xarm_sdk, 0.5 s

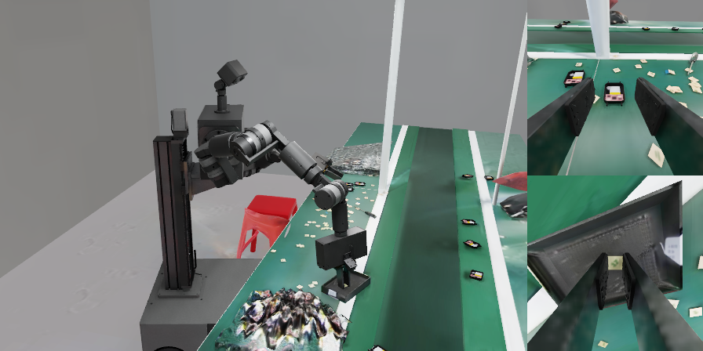R 482 -684 23, 10 -7 -99, -88 -47 -6, 14. L 596 144 63, 85 -31 -42, -34 -94 1, 42. Base. Head -21 47. Camera 229 -1918 824, 1 94 -34, 100 -1 0
right.set_servo_cartesian([482.1, -683.8, 23.4, -176.6, -6.3, -62.1])
right.set_gripper_position(135)
left.set_servo_cartesian([595.9, 143.6, 62.7, 179.0, -65.1, -19.1])
left.set_gripper_position(419)
base.move(0.0, 0.0, 0.0)
head.move(-20.6, 46.9)

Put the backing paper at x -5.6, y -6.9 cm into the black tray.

right.set_servo_cartesian([481.8, -683.7, 21.9, -176.9, -5.9, -62.1])
right.set_gripper_position(283)
left.set_servo_cartesian([595.9, 143.6, 62.8, 179.0, -65.1, -19.2])
left.set_gripper_position(403)
head.move(-20.5, 46.8)
